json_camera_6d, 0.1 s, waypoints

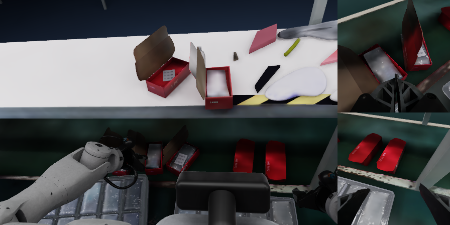R 423 227 871, 0 -1 100, 98 -19 0, 82. L -90 168 1077, 53 10 84, 76 39 -52, 0. Camera 1006, -13 -69 -71
{"right": {"position": [0.423, 0.227, 0.871], "rotation": [-0.186, -0.982, -0.011, 0.983, -0.186, -0.004], "gripper": 0.082}, "left": {"position": [-0.090, 0.168, 1.077], "rotation": [0.379, -0.916, -0.133, 0.761, 0.390, -0.519], "gripper": 0.000}}

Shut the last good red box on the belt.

{"right": {"position": [0.423, 0.227, 0.871], "rotation": [-0.186, -0.982, -0.012, 0.982, -0.186, -0.004], "gripper": 0.082}, "left": {"position": [-0.076, 0.166, 1.093], "rotation": [0.382, -0.914, -0.134, 0.760, 0.394, -0.518], "gripper": 0.000}}
